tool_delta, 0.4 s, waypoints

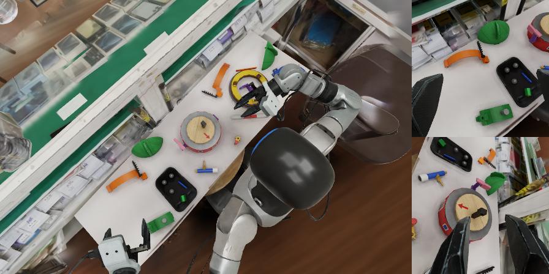R 102 704 253, -77 48 -42, -64 -58 50, 30. L -201 664 -72, -19 57 80, 97 -2 24, 82. Camera 919, 0 97 24, 100 0 0

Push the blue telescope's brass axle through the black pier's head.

R526478570528506444501
